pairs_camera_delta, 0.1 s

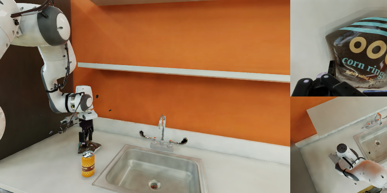R -341 281 862, 0 98 18, 2 -18 98, 80. Camera 493, 6 -98 -18

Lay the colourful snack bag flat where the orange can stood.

position x=+0 y=+3 z=-4 rotation rx=-0.2 ry=-0.2 rz=+0.0 grip=-1
